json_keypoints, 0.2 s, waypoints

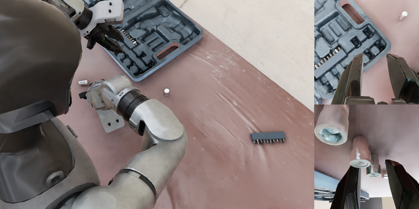R 184 172 16, 16 50 -85, -95 31 1, 27. L 281 196 112, 45 -44 -78, -69 -73 1, 28. Camera 39 -212 710, 30 34 -89, 75 -67 0
{"right": {"points": [165.0, 111.7, 117.7, 206.2, 164.6, 15.4, 161.2, 179.2, 15.8]}, "left": {"points": [227.2, 248.4, 205.6, 264.9, 178.6, 112.4, 297.6, 213.3, 111.8]}}

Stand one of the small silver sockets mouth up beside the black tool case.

{"right": {"points": [164.6, 110.7, 125.4, 206.4, 163.6, 23.2, 161.0, 178.5, 23.6]}, "left": {"points": [227.1, 248.5, 205.5, 264.5, 178.6, 112.2, 297.5, 213.6, 111.6]}}
